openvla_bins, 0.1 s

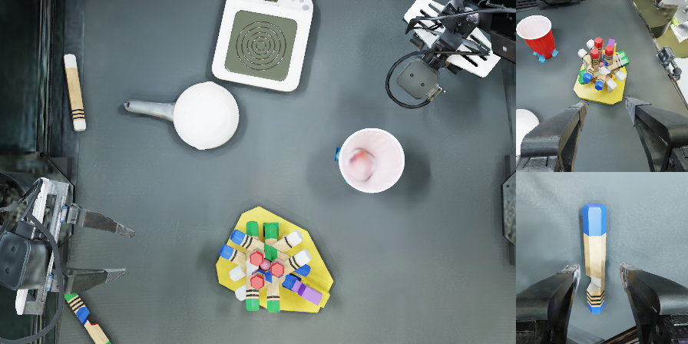R 299 -202 830, 4 6 100, -77 -63 7, 37. L -170 101 609, 86 19 48, -19 98 -6, 37. Camera 863, -6 -7 -100

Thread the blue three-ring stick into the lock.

128 128 130 128 128 128 155 128 128 128 128 128 128 156
